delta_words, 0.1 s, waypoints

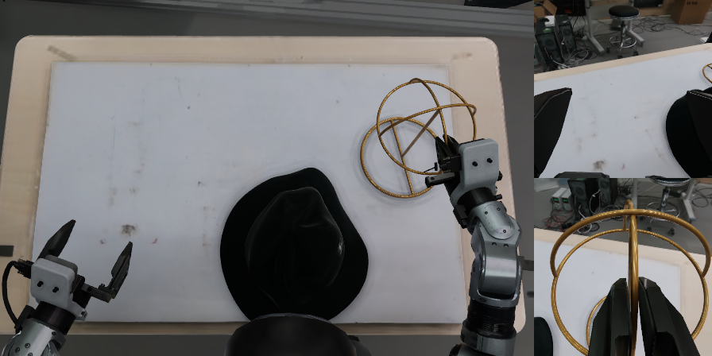R 266 832 274, -22 38 90, 97 3 23, 6. L -228 786 121, 36 26 90, 93 -1 -37, 81. Camera 1074, 0 97 25, 100 0 0

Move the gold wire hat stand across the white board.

R right 3 down 14 near 3 tipnear 1 tipright 1 close 6 L left 11 near 12 ccw 1 open 1
